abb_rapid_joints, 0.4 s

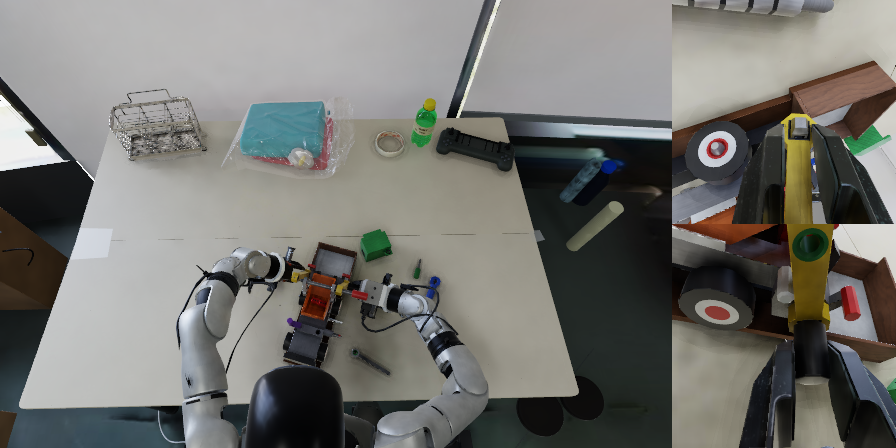R joints -38 -54 48 19 29 -12 36, 343 -97 39, 44 76 -48, 89 -29 35, 18. L joints -99 31 -142 47 107 31 38, 380 31 48, 17 -57 -80, 88 -28 38, 17. Camera -5 -37 995, 48 -2 -88, -3 -100 1
T_ROB_R: MoveAbsJ [-38.3,-54.5,47.6,19.3,28.8,-11.9,36.3], vmax, fine, tool0;
T_ROB_R: g_MoveTo 18.0;
T_ROB_L: MoveAbsJ [-98.8,31.0,-141.7,46.5,107.2,30.9,38.3], vmax, fine, tool0;
T_ROB_L: g_MoveTo 16.7;

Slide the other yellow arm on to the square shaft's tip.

T_ROB_R: g_MoveTo 0.0;
T_ROB_L: MoveAbsJ [-99.3,30.4,-141.8,45.7,107.5,30.6,37.5], vmax, fine, tool0;
T_ROB_L: g_MoveTo 16.3;
